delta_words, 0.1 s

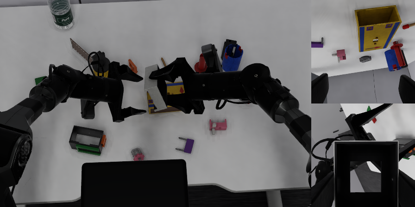R 13 903 491, -86 45 23, 35 86 -38, 65. L -42 1020 530, 73 65 19, -10 -18 98, 78. Camera 1144, 0 89 45, 100 0 0

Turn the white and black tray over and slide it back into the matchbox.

R right 1 down 2 away 7 tipaway 7 ccw 4 tipright 3 close 11 L right 3 down 37 away 26 tipnear 7 tipleft 1 open 6
